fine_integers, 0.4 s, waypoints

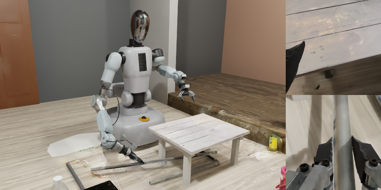R 440 -214 83, 37 71 -59, 92 -34 16, 21. L 288 336 403, 76 -20 -62, -25 -97 1, 92. Camera 1815 -1054 1014, -82 50 -26, 52 85 0
44034,-21440,8345,-19959,-15148,-11409,2136,28820,33632,40317,27007,-3367,13158,9220

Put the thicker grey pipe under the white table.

47499,-11646,7173,-18860,-16415,-11452,0,28820,33632,40317,27007,-3367,13158,9220
